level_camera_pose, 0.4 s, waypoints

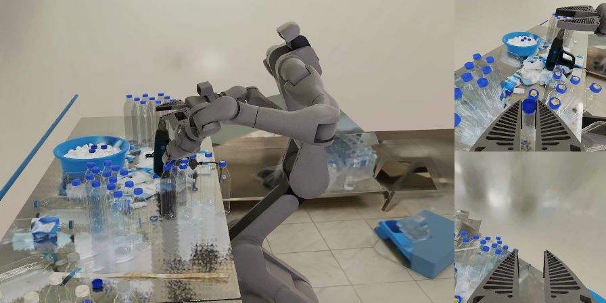R -247 507 1820, -87 6 -49, -48 -34 81, 50. L -193 605 1561, -39 64 67, 84 -5 54, 26. Base. Camera 845, 0 34 94, 100 0 0
R438627705413506451452466581050 L452651640461564567584495554026 B500500500

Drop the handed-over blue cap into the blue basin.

R441626703414507450451464580052 L449638659469555578581472552015 B500500501
